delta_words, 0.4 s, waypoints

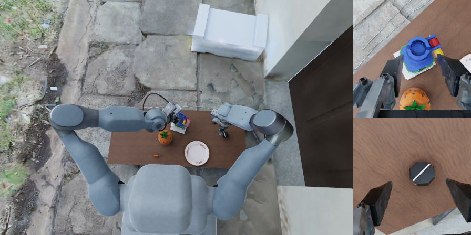R 322 1293 320, 18 97 -14, 56 1 83, 69. L 4 1091 370, 35 86 36, 71 0 -71, 42. Camera 1529, 0 95 31, 100 0 0

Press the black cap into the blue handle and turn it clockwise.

R right 10 down 8 away 2 tipnear 2 ccw 1 tipright 5 open 1 L left 1 down 1 tipaway 0 close 1
